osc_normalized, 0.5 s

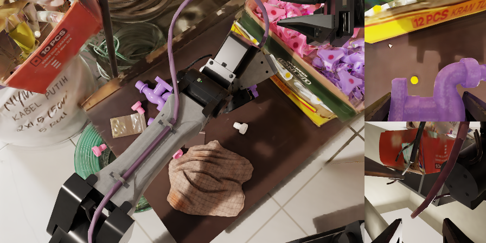R 398 -241 310, 34 93 -18, -93 29 -23, 34. L 395 -194 80, 36 -47 -80, -93 -25 -27, 57. Camera 132 4 753, 28 -9 -95, -26 -97 2

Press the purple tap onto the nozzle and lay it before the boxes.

[0.000, 0.000, 0.000, 0.002, 0.005, -0.001, 0.25, -0.002, -0.005, -0.103, 0.004, 0.011, 0.007, 0.64]
